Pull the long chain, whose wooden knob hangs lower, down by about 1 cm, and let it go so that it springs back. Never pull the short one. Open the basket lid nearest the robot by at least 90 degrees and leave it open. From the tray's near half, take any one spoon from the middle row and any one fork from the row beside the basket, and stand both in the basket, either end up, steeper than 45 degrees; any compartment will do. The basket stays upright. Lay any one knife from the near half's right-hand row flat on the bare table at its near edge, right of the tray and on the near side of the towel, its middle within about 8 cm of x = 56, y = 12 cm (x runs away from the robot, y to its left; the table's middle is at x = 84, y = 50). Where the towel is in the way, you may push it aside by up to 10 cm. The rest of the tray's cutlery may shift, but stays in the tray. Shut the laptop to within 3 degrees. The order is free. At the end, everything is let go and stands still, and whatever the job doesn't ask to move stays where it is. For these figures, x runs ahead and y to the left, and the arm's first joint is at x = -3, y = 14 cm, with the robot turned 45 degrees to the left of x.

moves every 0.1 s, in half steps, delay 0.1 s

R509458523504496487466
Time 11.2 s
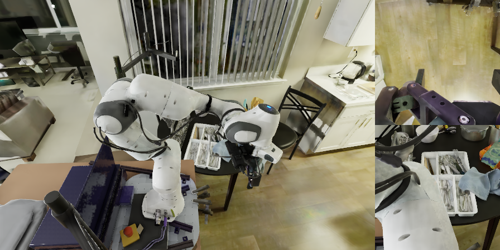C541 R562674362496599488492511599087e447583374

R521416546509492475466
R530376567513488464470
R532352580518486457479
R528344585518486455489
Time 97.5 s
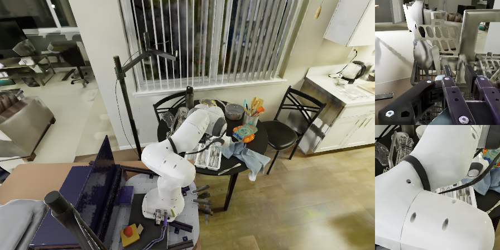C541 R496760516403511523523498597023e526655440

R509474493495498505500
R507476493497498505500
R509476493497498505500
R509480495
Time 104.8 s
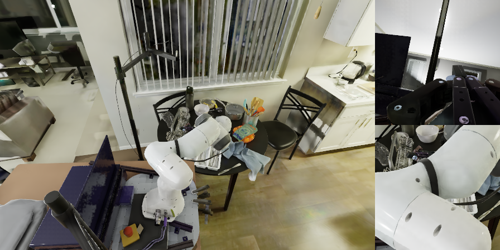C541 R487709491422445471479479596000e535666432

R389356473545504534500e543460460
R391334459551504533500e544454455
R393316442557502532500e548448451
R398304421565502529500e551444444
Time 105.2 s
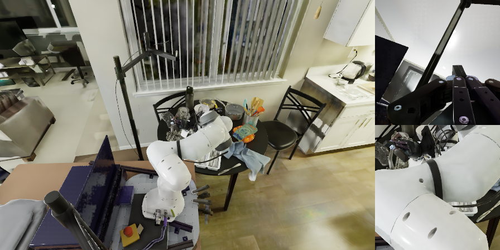C541 R468689488433439458486455588000e539662429

R403298401572504524500e552440436
R411298381580504521500e555438430
R420306360585506518500e554434422
R427322341591506515500e553434416
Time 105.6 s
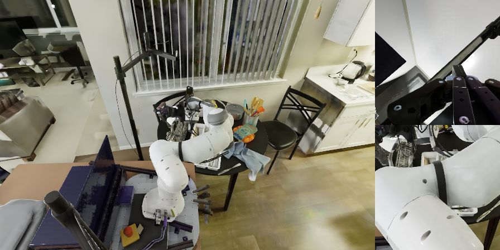C541 R450660475442448437493426567000e544654423

R431346326595508513500e550432410
R436374317598508510500e547432404
R440406315600510508500e544432399
R442438318604510508500e540434393
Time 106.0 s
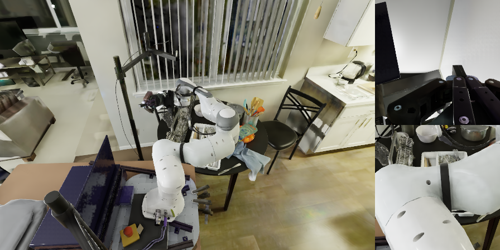C541 R437636448447478418500403526000e550646413

R447472328604510506500e535434390
R452502343604508504500e529436387
R454528363601508502500e524440385
R460550385599506500500e518444386
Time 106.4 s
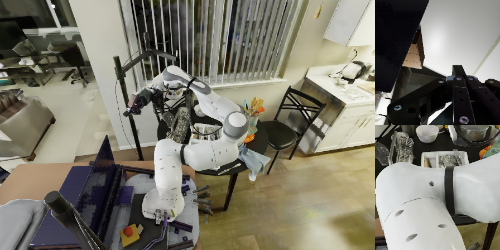C541 R427631418449518416503403477000e554638401

R465564408597504498500e514448387
R470574431591504497500e509454390
R475576455584502496500e505460394
R483576476578502497500e502464401
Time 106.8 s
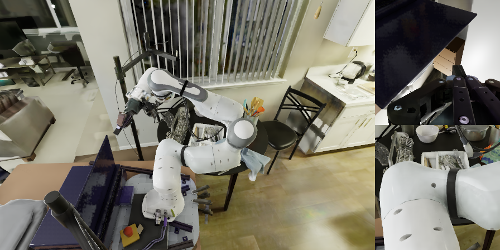C541 R421642398453553430504422438000e555632389

R487568494570502498500e501470407
R491558507562502497500e500476415
R494544517552504499500e498482426
R496526527542504500500e497486438
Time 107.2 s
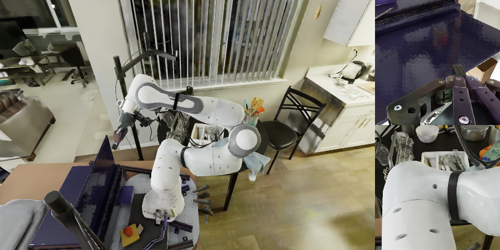C541 R418656391458574447505444417000e556628380

R497508533533506503500e499490450
R497490539523508505500e499494462
R498478541517508506500
R498470543515508506500
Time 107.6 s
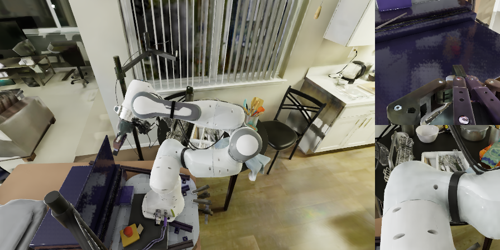C541 R418662389461580455505453412000e555626376

R498468543515510506500
R498468543513510506500
R498468543513510506500
R499470536511508505500
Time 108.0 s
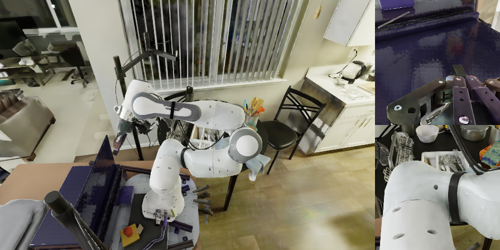C541 R418662390460580456505454411000e555626375

R502476526508506503500
R500484514
R501494504
hold
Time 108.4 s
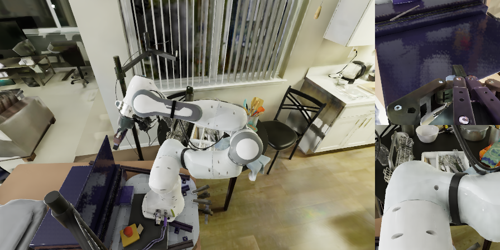C541 R418658395456582462502459409000e555626372

R501502496
R501502496
R501502496
R501502496
R501502496
R501502496
R501502496
R501502496
hold
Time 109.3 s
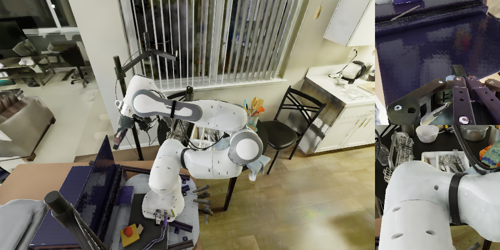C541 R418658395457582462502459409000e555626372

hold
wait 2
R476518499
R451538499
R429554500
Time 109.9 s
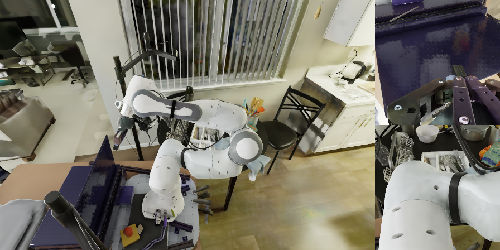C541 R417659394457582461503459409000e555625373

R436550501
R428546502
R420538505504500499500
R430528508
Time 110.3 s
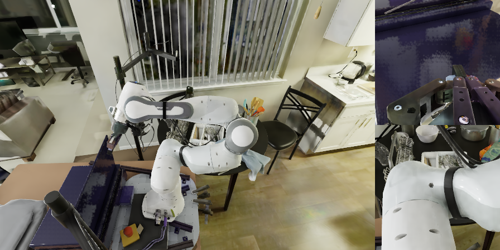C541 R408666393457581461503458409000e550617380

R422524505506500497500
R414516504507500495500
R428506508507502495500
R416506506507504495500
